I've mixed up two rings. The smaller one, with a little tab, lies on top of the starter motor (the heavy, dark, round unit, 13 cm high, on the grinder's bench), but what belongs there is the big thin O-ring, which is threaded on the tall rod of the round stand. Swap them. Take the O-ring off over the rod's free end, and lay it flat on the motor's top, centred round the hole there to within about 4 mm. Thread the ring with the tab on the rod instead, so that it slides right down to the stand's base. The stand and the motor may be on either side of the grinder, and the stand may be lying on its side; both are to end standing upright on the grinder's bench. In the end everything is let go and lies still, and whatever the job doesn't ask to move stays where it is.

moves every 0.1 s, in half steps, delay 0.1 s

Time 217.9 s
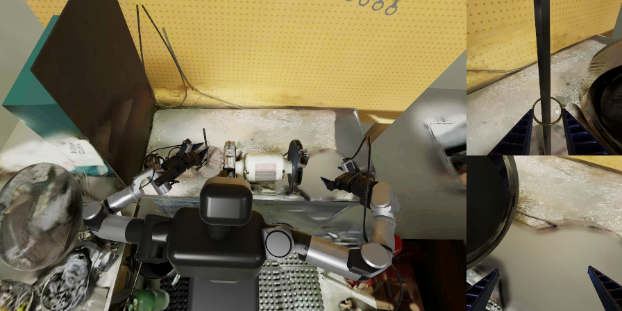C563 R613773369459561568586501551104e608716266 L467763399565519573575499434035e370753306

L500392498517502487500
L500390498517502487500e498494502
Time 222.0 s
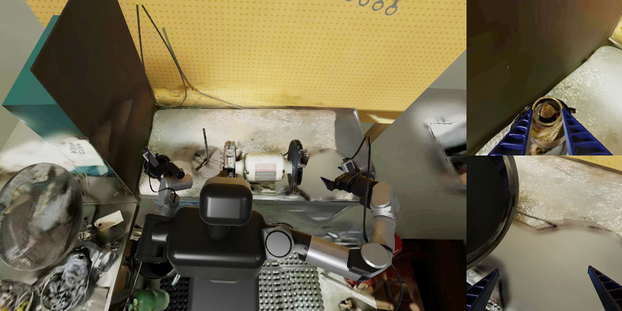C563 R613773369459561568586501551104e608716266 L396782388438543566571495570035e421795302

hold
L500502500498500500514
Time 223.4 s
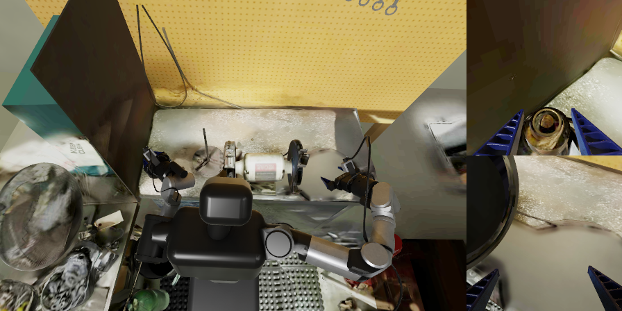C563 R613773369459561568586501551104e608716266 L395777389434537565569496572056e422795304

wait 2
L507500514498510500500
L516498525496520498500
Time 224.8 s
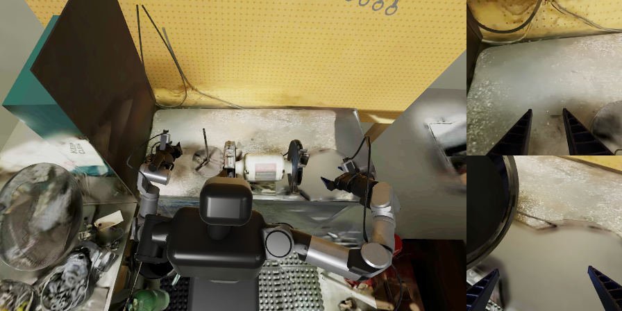C563 R613773369459561568586501551104e608716266 L428783411516547587599497483037e405790304

L598568450512546497500
L594570447512542497500
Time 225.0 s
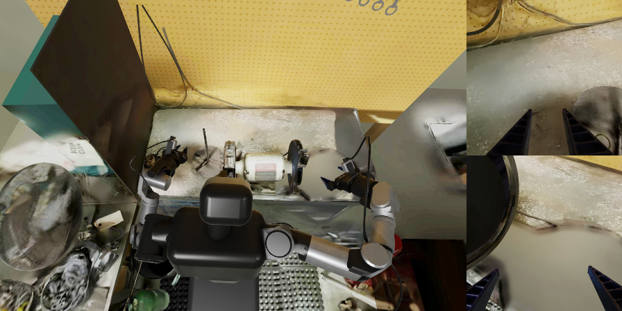C563 R613773369459561568586501551104e608716266 L438788407531542585594498466037e404791295

L584572449510538497500
L577570456508534497500
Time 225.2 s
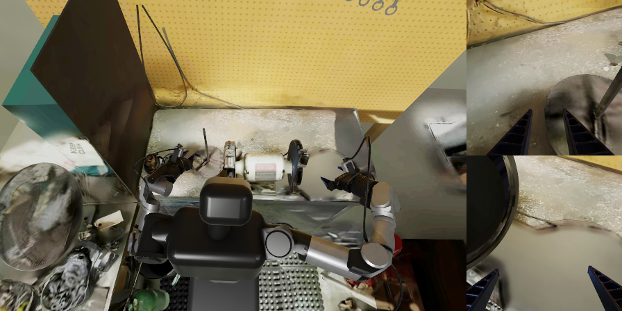C563 R613773369459561568586501551104e608716266 L451796401548537580586500449037e403792286

L540562475504518498500
L513556489
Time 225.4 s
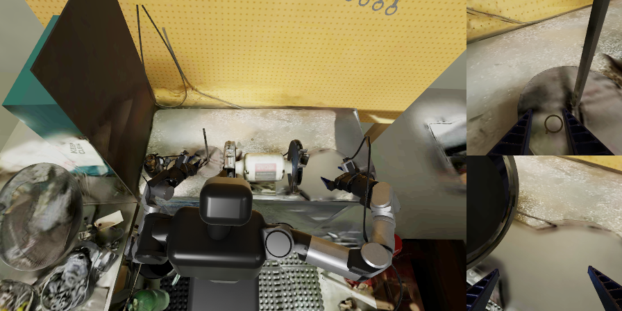C563 R613773369459561568586501551104e608716266 L455801398553535577582500443037e402791283

L500538496
L500526496
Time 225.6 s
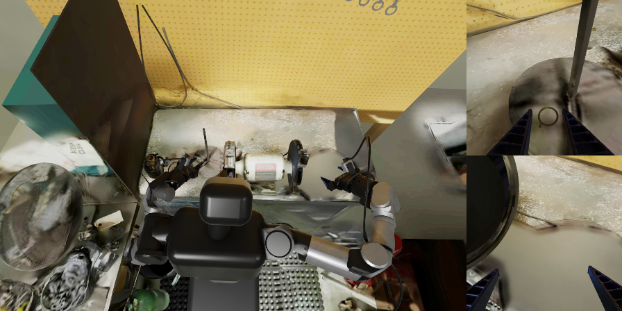C563 R613773369459561568586501551104e608716266 L456806398554535577582500442037e402791281

L500510498
L502506498
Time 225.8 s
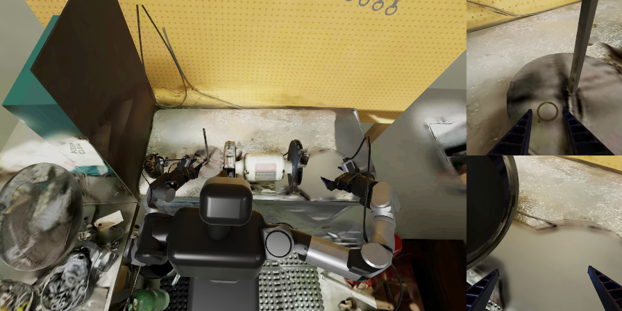C563 R613773369459561568586501551104e608716266 L456807397554534577582500442037e402791281

L502504498
L502504498
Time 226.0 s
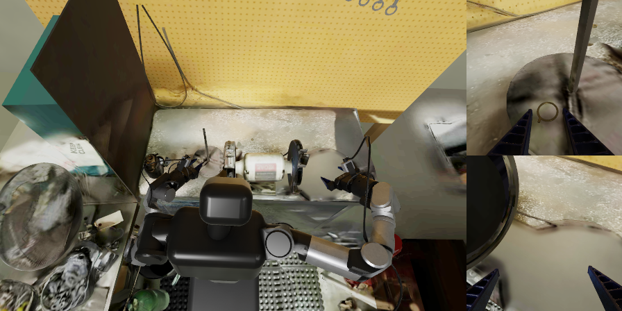C563 R613773369459561568586501551104e608716266 L456807397554534577582500442037e402791281

L500504498
L500504498
L500504498
L500504498
L500504498
L500504498
L500504498
L500504498
L500504498
L500504498498500500481
L500504498498500500481
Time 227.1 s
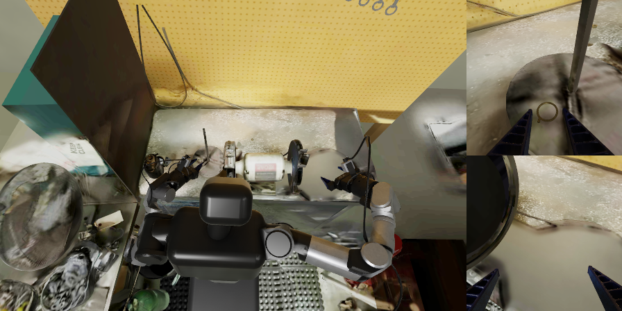C563 R613773369459561568586501551104e608716266 L456807397554534577582500442033e402791281

L498504500500500502488
L498504500500500502494
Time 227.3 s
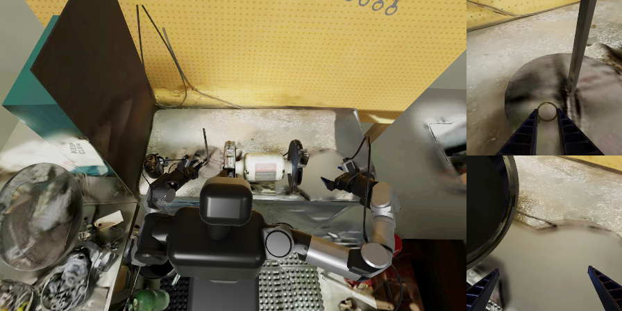C563 R613773369459561568586501551104e608716266 L456807397554534577582499442024e402791281

L498492500500500502494
L498480500498500502494
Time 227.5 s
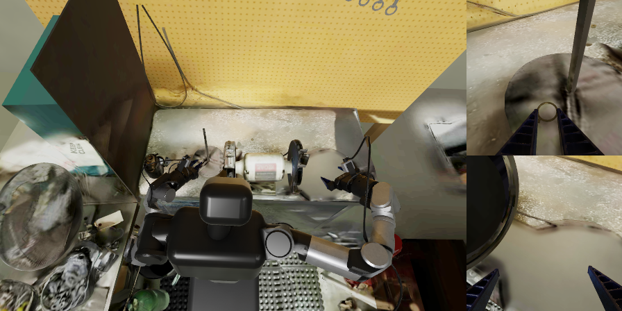C563 R613773369459561568586501551104e608716266 L456807397554535577582500442024e402791281

L498454502500500500504
L500426506
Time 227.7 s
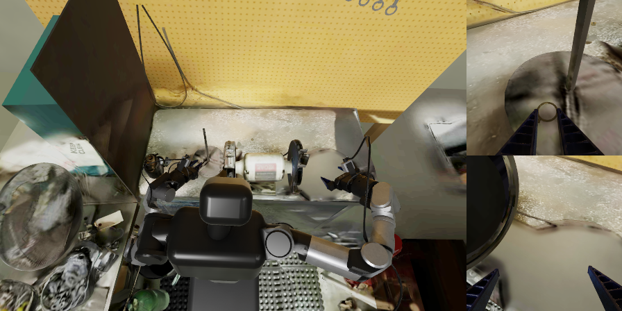C563 R613773369459561568586501551104e608716266 L456806396554537576582499442024e402791281

L500428506
L500440506
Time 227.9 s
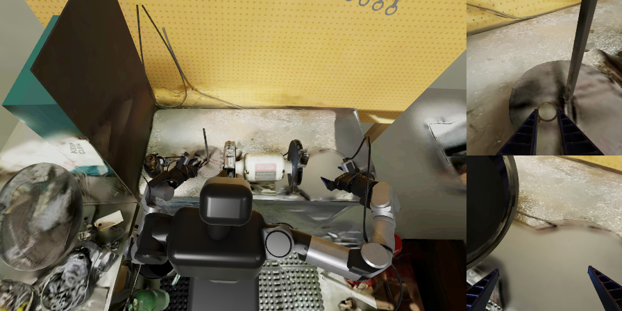C563 R613773369459561568586501551104e608716266 L456800397554536576582498442024e401791283

L500464504
L500478504
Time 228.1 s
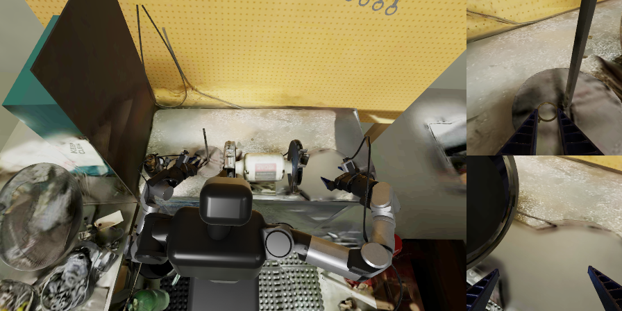C563 R613773369459561568586501551104e608716266 L456796397554536576582499442024e401791285

L500488504
L500488504
